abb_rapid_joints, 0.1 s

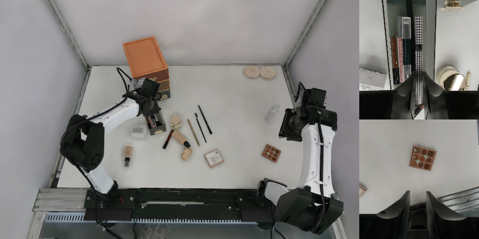R joints -19 63 64 -67 0 0, 202 -374 196, 40 -14 -91, -33 -94 0, 23. L joints -27 98 67 -27 -17 -44, 375 149 99, 59 3 -81, 32 -92 20, 9. Camera -171 12 940, 51 2 -86, 1 -100 -1
T_ROB_R: MoveAbsJ [-18.9,62.7,64.5,-66.7,-0.1,0.2], vmax, fine, tool0;
T_ROB_R: g_MoveTo 23.1;
T_ROB_L: MoveAbsJ [-26.6,98.0,67.4,-27.3,-17.1,-44.0], vmax, fine, tool0;
T_ROB_L: g_MoveTo 8.7;

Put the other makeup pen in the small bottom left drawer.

T_ROB_L: MoveAbsJ [-27.3,100.6,64.2,-19.8,-17.2,-44.2], vmax, fine, tool0;
T_ROB_L: g_MoveTo 0.0;
